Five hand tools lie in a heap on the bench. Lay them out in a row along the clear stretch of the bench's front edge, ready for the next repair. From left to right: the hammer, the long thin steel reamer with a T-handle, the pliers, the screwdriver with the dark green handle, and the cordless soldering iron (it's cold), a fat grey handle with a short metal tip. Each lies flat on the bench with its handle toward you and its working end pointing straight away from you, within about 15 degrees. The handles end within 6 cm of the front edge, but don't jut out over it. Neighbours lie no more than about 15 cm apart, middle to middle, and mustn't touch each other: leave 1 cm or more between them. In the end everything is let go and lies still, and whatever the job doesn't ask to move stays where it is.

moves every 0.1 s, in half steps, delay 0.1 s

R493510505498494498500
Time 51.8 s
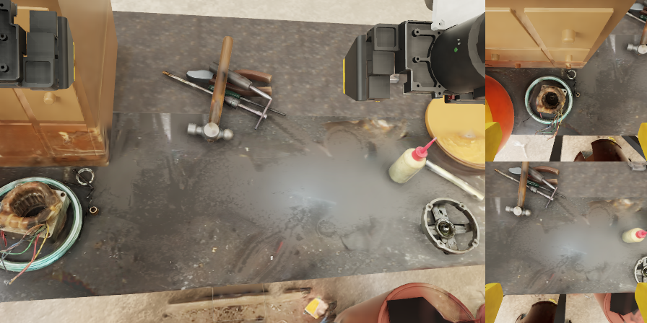C560 R554577327495588547600501509094 L452578320495588547599500510094

R484522509497490495500
R466548524495478487495
R447570536492464482495
R431596545485452474492
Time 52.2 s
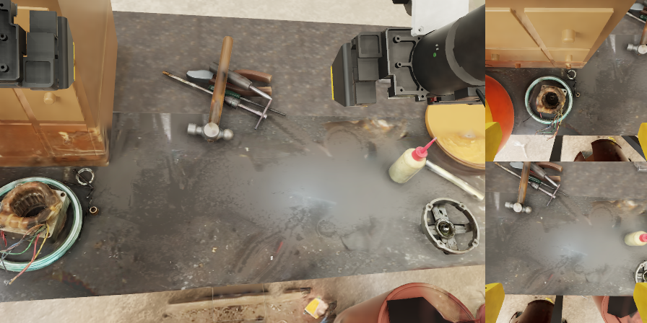C560 R550582329495589545599498516091 L452578320495588547599500510094

R424612549483446472494
R420618550482440470492
R420618549484438470495
R420616550483434472493
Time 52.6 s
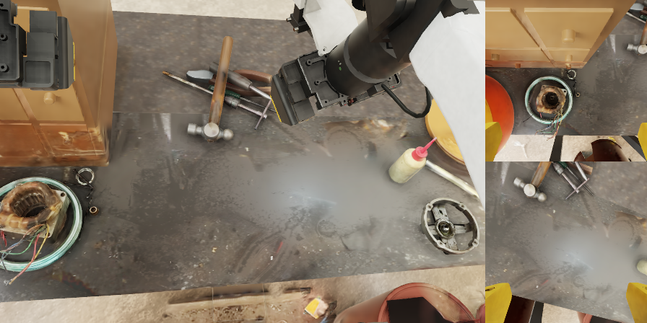C560 R536601338494594535589489545080 L452578320495588547599500510094

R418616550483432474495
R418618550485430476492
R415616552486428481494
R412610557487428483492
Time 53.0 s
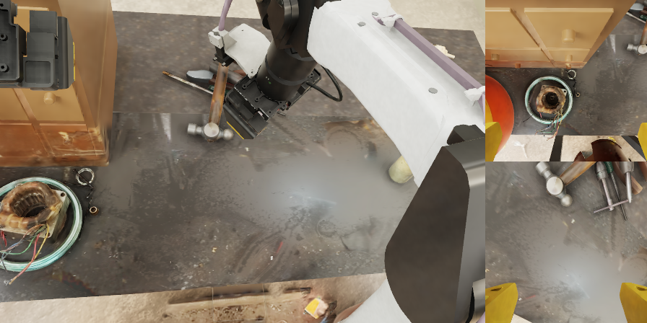C560 R523623346497598521565486574071 L452578320495588547599500510094

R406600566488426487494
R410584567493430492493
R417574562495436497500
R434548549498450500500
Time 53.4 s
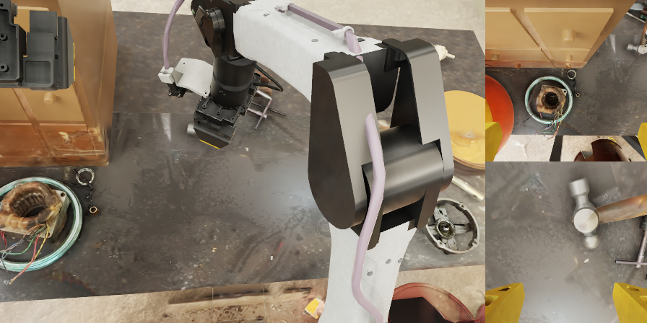C560 R510644353500600509534492594061 L452578320495588547599500510094

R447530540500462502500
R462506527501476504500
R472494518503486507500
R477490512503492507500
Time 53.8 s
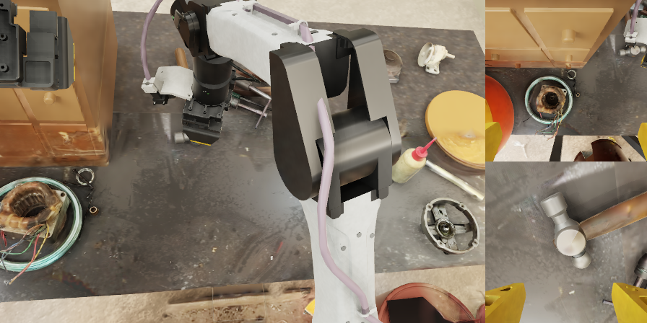C560 R505651358501600507517493598061 L452578320495588547599500510094

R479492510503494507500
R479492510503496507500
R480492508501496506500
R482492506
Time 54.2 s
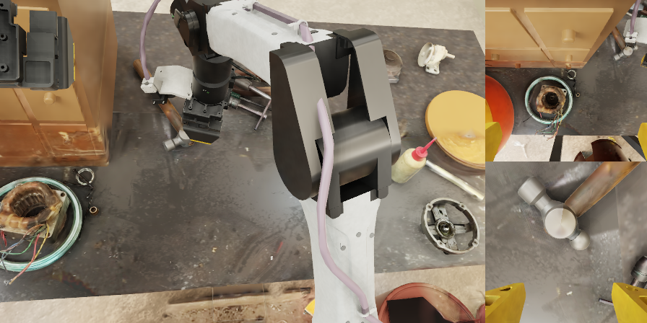C560 R504650358500600508516492598061 L452578320495588547599500510094

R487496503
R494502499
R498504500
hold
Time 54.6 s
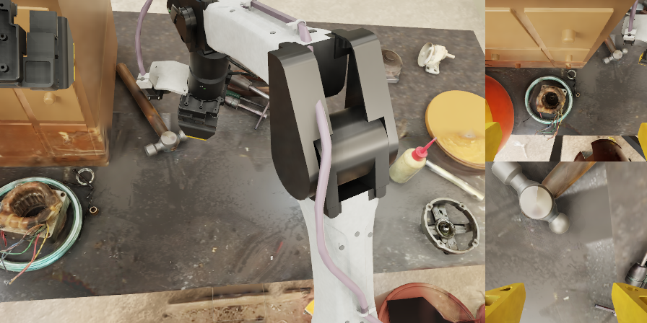C560 R502649359497600508515492599061 L452578320495588547599500510094

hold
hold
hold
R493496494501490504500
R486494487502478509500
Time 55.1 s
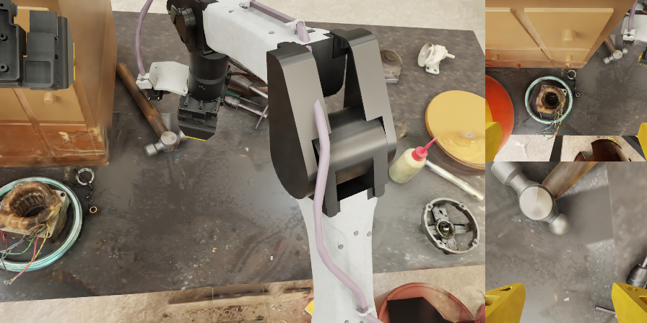C560 R502650359497600508514493599061 L452578320495588547599500510094

R470490467506448520500
R457486452510424529500
R445478439517406536500
R433470441524398542500
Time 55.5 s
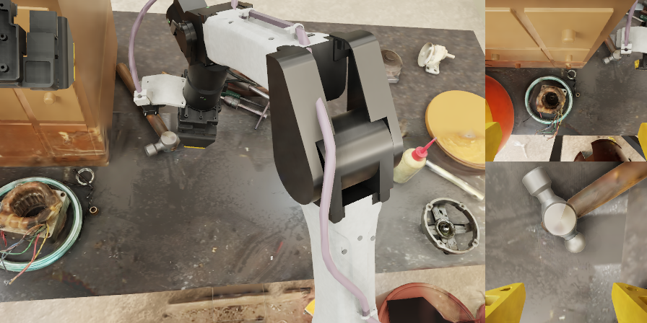C560 R498652356486599508491491599061 L452578320495588547599500510094

R439484448521414535500
R448502454517432526500
R466510468511458517500
R480510477504476509500
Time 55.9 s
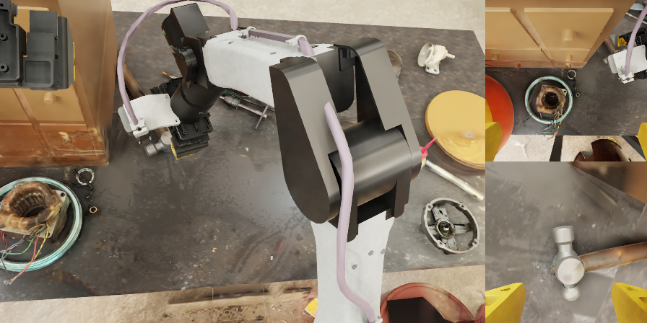C560 R488652350466594509455476586061 L452578320495588547599500510094

R493504484503490505500
R501506486
R505506485
R505506485
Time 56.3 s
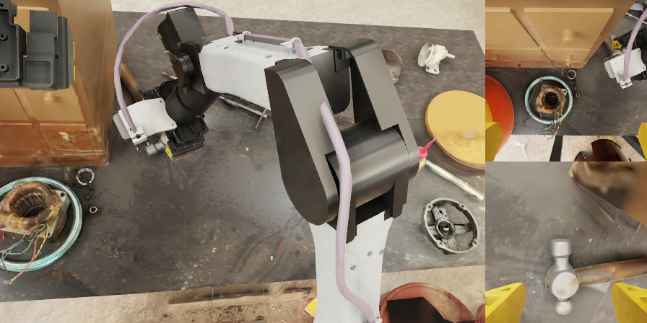C560 R486652350463593509450472582061 L452578320495588547599500510094

R505504485
R505504485
R502500488
R501492496
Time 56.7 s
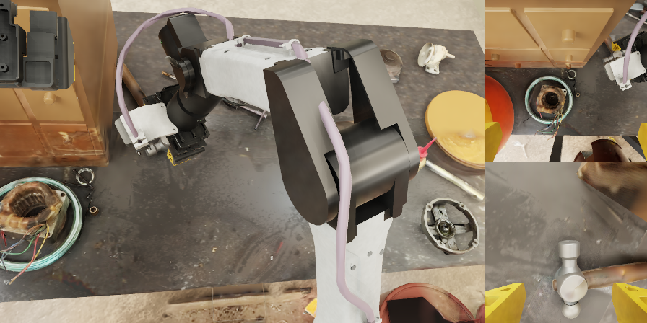C560 R486654348464593507449474582061 L452578320495588547599500510094

R498488500
R500488502
R499488504
R500492502
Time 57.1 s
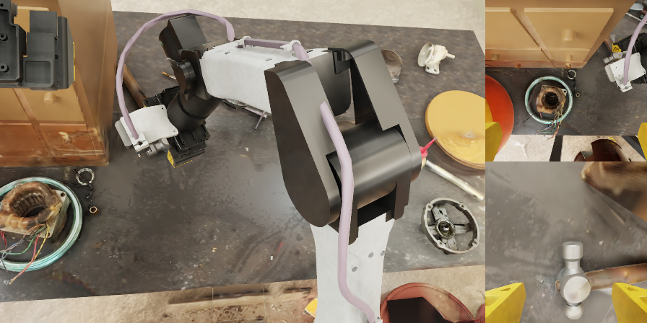C560 R486653348463593508449473582061 L452578320495588547599500510094

hold
hold
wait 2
R498510502
R493516503
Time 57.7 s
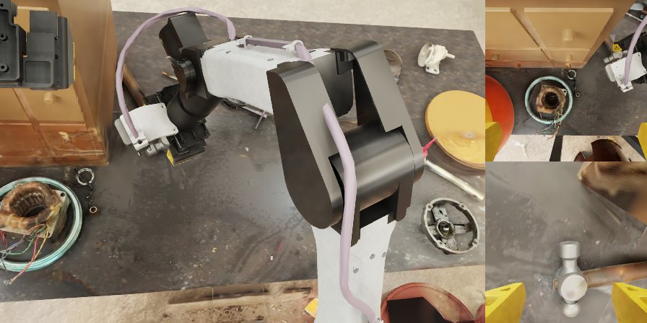C560 R486653348463592508449472582061 L452578320495588547599500510094

R485536503
R480558500
R478580497493500496500
R481600492487502493500
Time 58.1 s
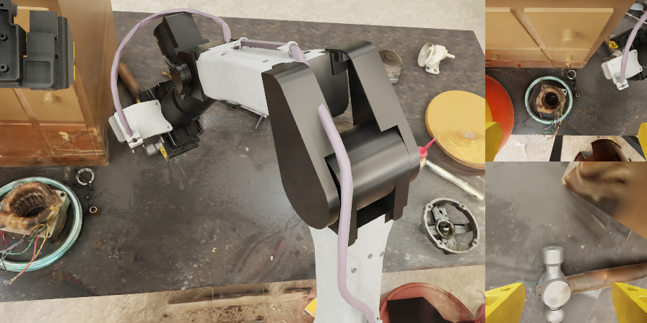C560 R483654350460591512449467579061 L452578320495588547599500510094

R487592493487502493493
R486574499491504494493
R489552504495504497500
R491540506497504497500
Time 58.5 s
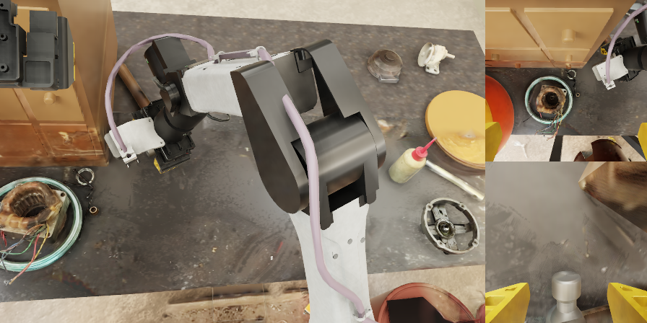C560 R480664349461592508448471580054 L452578320495588547599500510094

R494532507
R498528508497504497500
R499528506497504497500
R499528506497504495500
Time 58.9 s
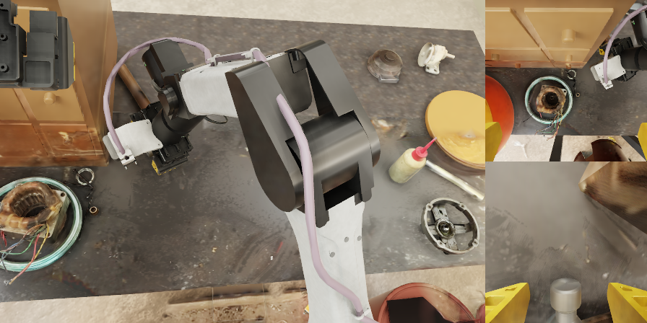C560 R479665349461592509448470580054 L452578320495588547599500510094

R499528504495504495500
R499528504495504495500
R501522504
R501510504
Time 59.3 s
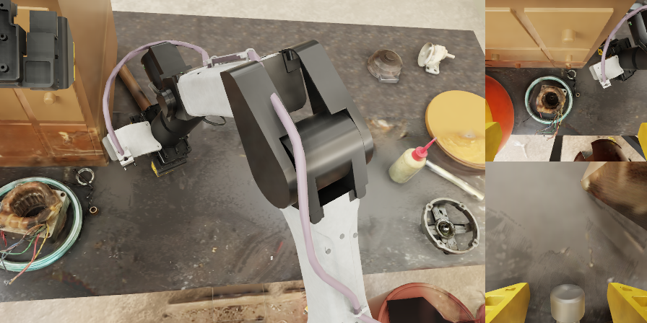C560 R479668349462592508449472581054 L452578320495588547599500510094

R503510503
R504510501
R504510499
R505508497
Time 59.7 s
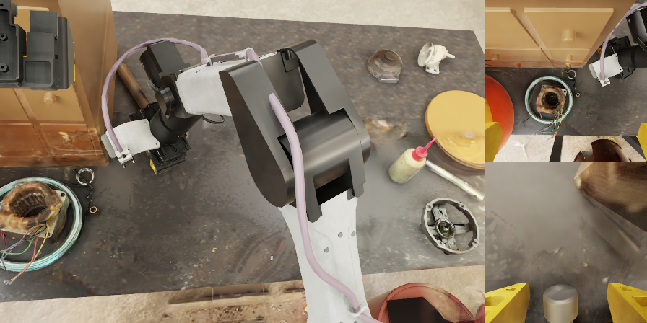C560 R479668350462592508450472582054 L452578320495588547599500510094

R505510497
R505508497
R505508497
R505508497
R505508497
R503508497498498498460
R503508497498498498460
R502502500500498500467
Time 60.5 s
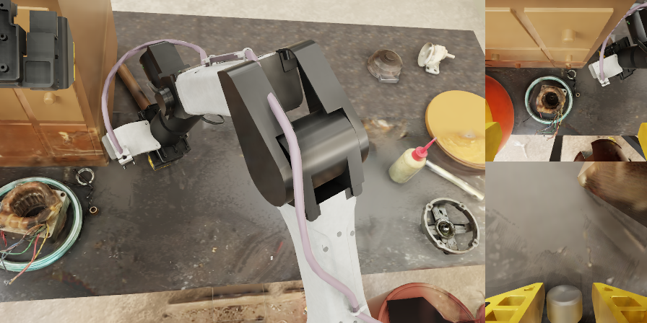C560 R479668350463593508449473582028 L452578320495588547599500510094

R500500500502498502476
R500500500502500502476
R500500500502500502476
R500496500
R502492502
R501478504502502502490
R501466506503504503490
R505444507505510505490
R509424508505514505490
R517404506503522505490
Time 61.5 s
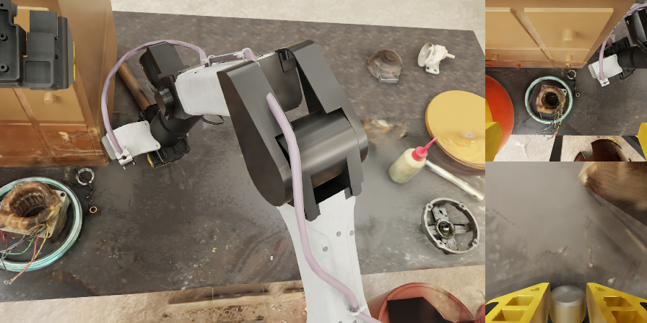C560 R479669350463593508450473582024 L452578320495588547599500510094

R519384506505528507490
R517378508507528508490
R513380515510528508490
R508390518512524511490
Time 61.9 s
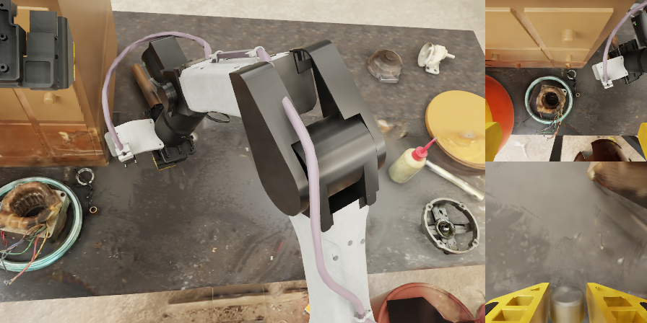C560 R483663347468594507457479588024 L452578320495588547599500510094

R509404516512520511490
R505418513510514510490
R503426513510510510490
R501428516510508510490
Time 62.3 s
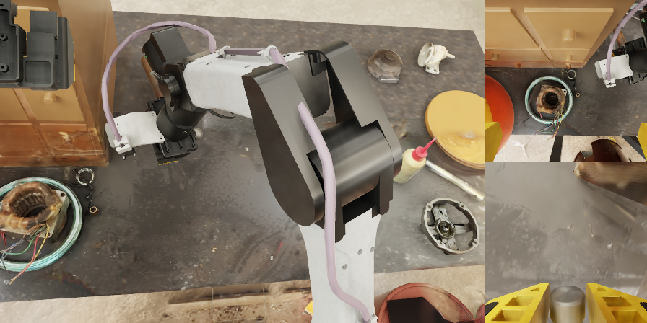C560 R484659347469595510462478590024 L452578320495588547599500510094

R501426516512506511490
R498426518512506511490
R498426520512506511490
R496430518512504511490
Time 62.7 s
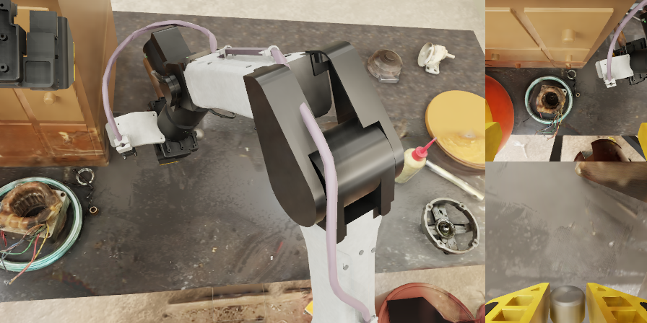C560 R485658347469595510463479591024 L452578320495588547599500510094

R495442515510504510490
R494460509507502508490
R495480503
R496496499
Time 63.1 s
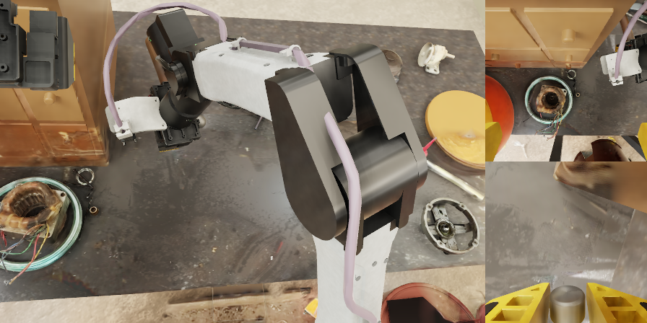C560 R484650349466593516466473590024 L452578320495588547599500510094

hold
hold
hold
hold
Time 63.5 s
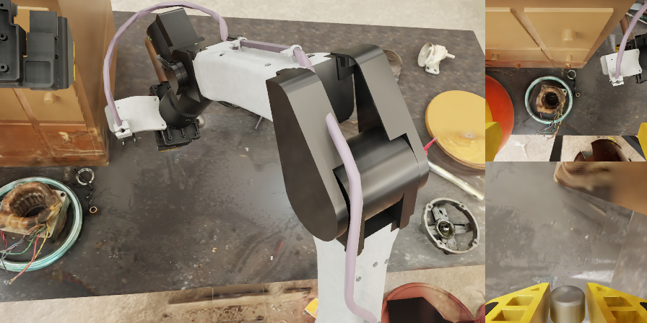C560 R484650349466593515467473590024 L452578320495588547599500510094

hold
R508500502500504500490
R518500504500510500490
R540498504500526500490
R560498507500540498490
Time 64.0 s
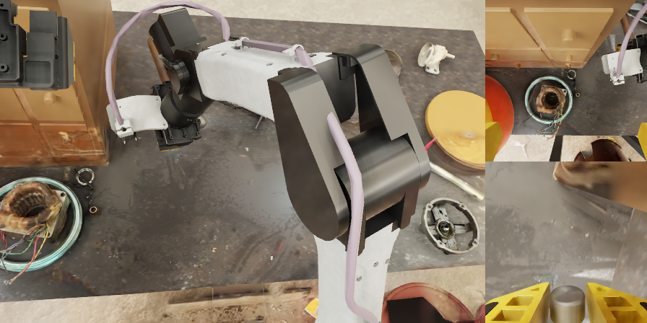C560 R486650349466593515469474591024 L452578320495588547599500510094

R572494509502558498490
R577494512503574497490
R571496511501584496490
R563500509499592494490
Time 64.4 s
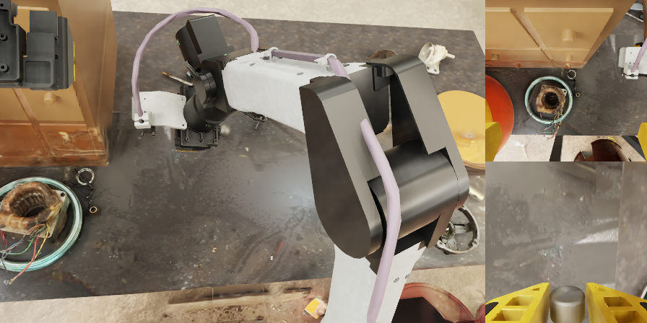C560 R495649350470592524496473596024 L452578320495588547599500510094

R549502510499596494490
R541502509501598494490
R533500509503600495490
R522500503503600495490
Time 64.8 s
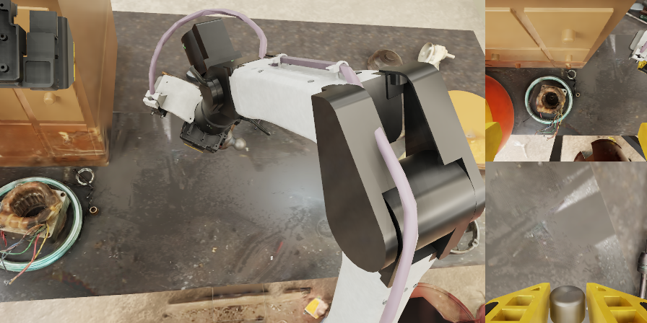C560 R502648351484593533539475589024 L452578320495588547599500510094

R516500501503600495490
R510496510508600493490
R503494523511602494490
R503502525512602492490
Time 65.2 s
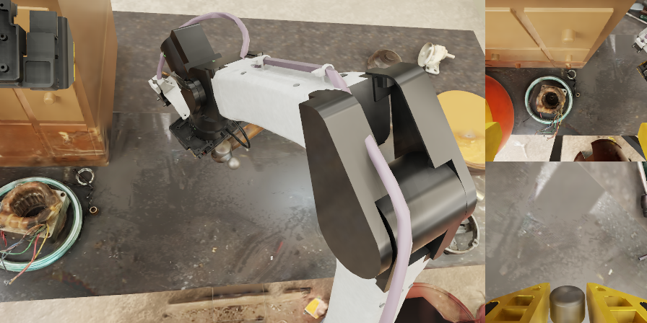C560 R504648349502594533575477562024 L452578320495588547599500510094

R506514520510602492490
R506516518510602492490
R505516517512600490490
R502514519512600490490
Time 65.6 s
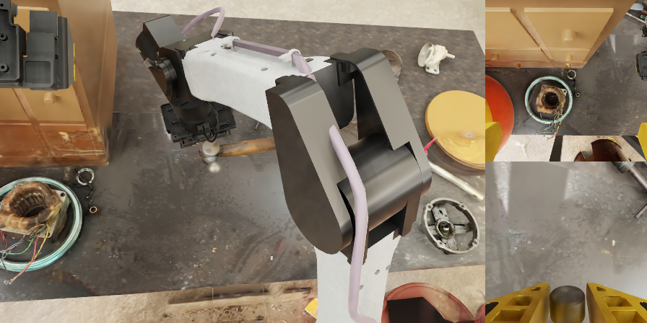C560 R505648350519595525595476519024 L452578320495588547599500510094

R503516517512598490490
R501518516514598491490
R501522513512598490490
R499526512512596490490
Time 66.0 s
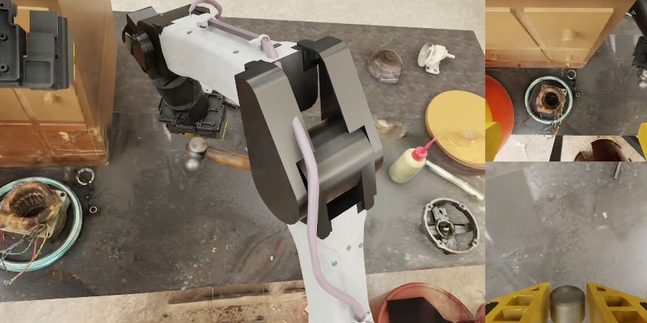C560 R505648350530595513592474472024 L452578320495588547599500510094

R500528510510596490490
R498532508508596491490
R499534506508596493490
R503536507506598493490
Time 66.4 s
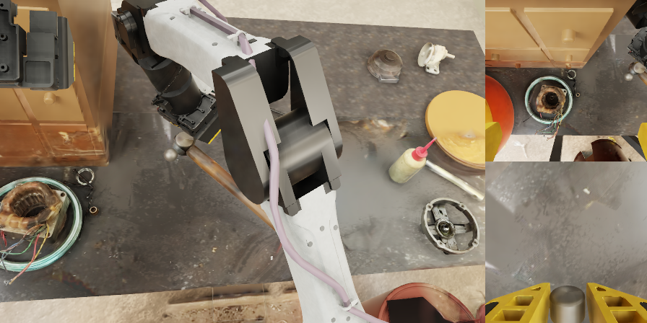C560 R504648351535594498569473433024 L452578320495588547599500510094

R505540503504594493490
R502546502502590492490
R500562498498574491490
R501576494496558491490
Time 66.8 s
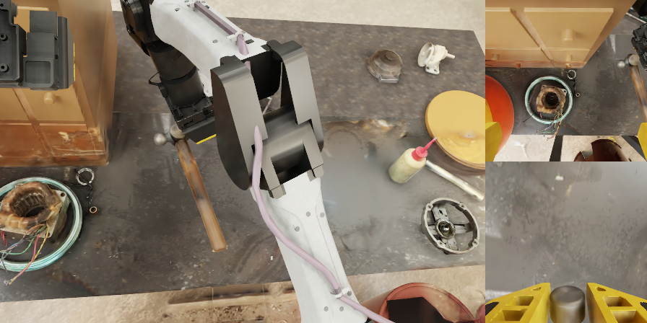C560 R504651352531594484531474408024 L452578320495588547599500510094

R504586493494538491490
R504590493492522490490
R505578497494510491490
R507564495494504491490
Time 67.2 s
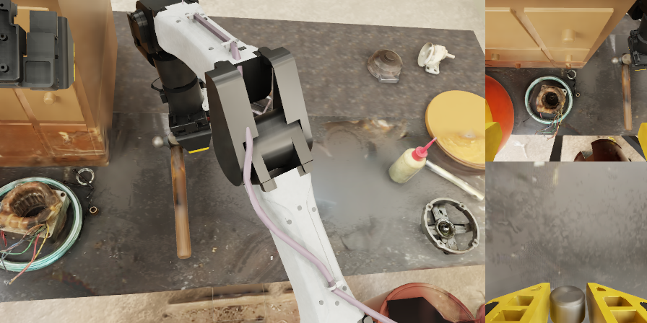C560 R504660351528593476511472405024 L452578320495588547599500510094

R507546497495502493490
R506538499497500493490
R506534499497500493490
R509534498497498493490
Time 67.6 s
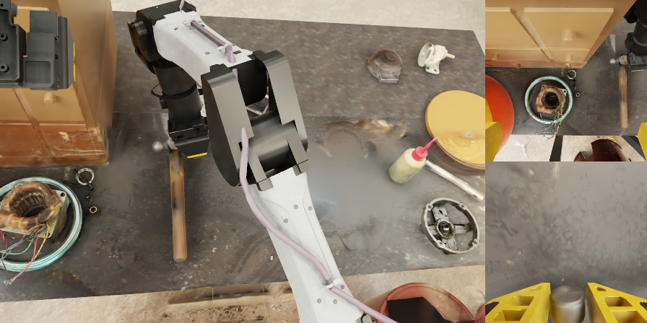C560 R504664351528593475509472404024 L452578320495588547599500510094

R509532496495498493490
R509532494495498493490
R512530492493498492490
R512530490493498492490
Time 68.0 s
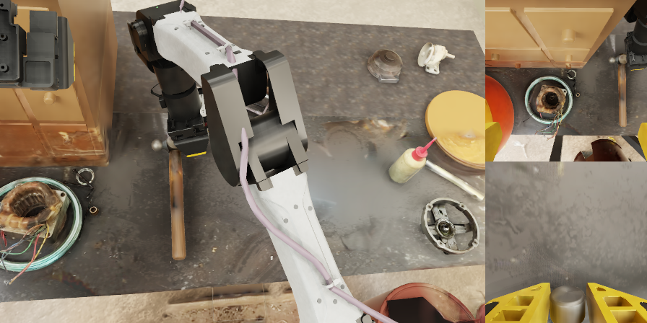C560 R503664352527593476509473404024 L452578320495588547599500510094

R510528492493498492490
R509518496497498493490
R506506501
R503496505
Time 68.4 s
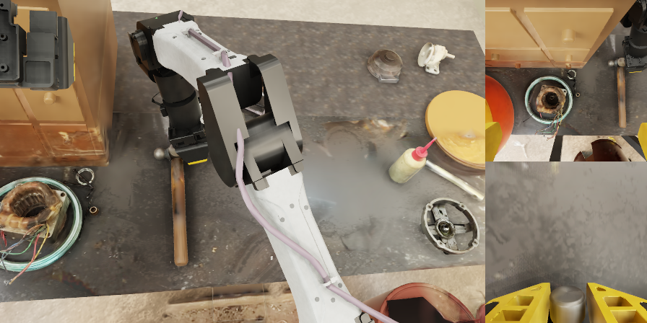C560 R504668350530592473509469405024 L452578320495588547599500510094

R501494504
R499494504
R500496502
R498496500
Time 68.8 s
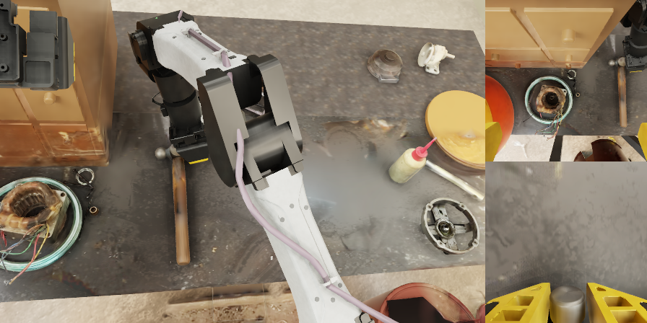C560 R505668351531592474509470405024 L452578320495588547599500510094

hold
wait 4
R500498500500500500534
R500498500500500500534
R500498500500500502525
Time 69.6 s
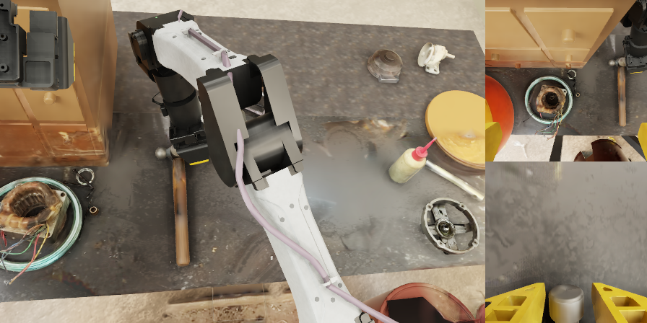C560 R505668350531591473509469405044 L452578320495588547599500510094

R497504505
R495504505
R498504502
R495496505503500503500
R492490507
R490472510505500503500
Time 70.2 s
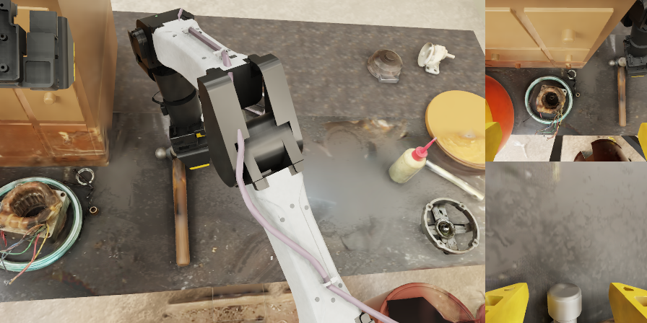C560 R505667350531591474509470405056 L452578320495588547599500510094

R484456519511500506500
R483432523514500509500
R484412525516502510500
R510400531518508512500
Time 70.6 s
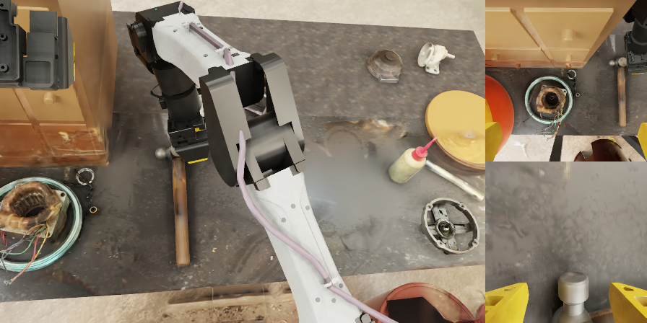C560 R503664353529593478510474404056 L452578320495588547599500510094

R534400534515516515500
R563418558519528527508
R589440580523540538508
R597456600524546552509
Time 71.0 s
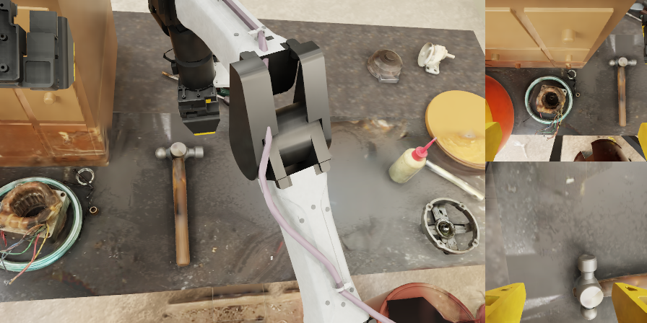C560 R508649362516598490502489401062 L452578320495588547599500510094

R589460601520546561506
R567472588513538562507
R546478581512530560505
R515500566508520547500
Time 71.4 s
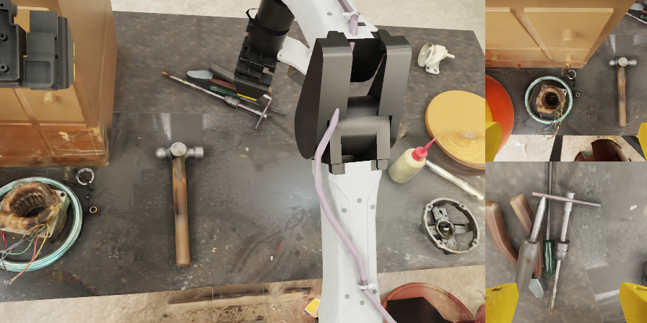C560 R527642381488599505476502403072 L452578320495588547599500510094

R495540544498512536500
R482562517491506525500
R476558505490502516500
R480538498492500510500
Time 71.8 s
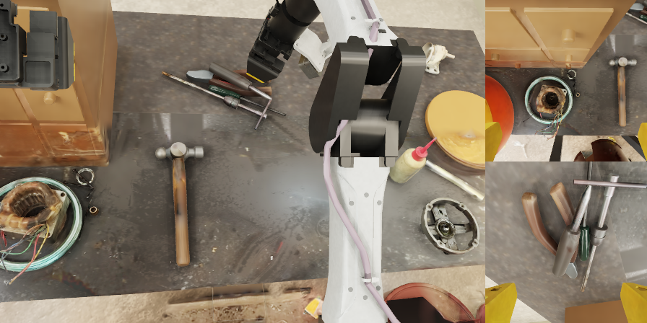C560 R529642390474596512468503405073 L452578320495588547599500510094

R487532493491500506500
R491532494491502506500
R493530494491502504500
R493528494491500504500
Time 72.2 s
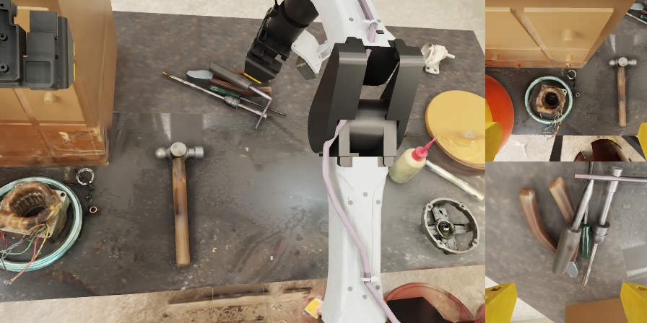C560 R528643390472595512468503405073 L452578320495588547599500510094

R493528494491500504500
R493526492493500505500
R495516493
R498506491
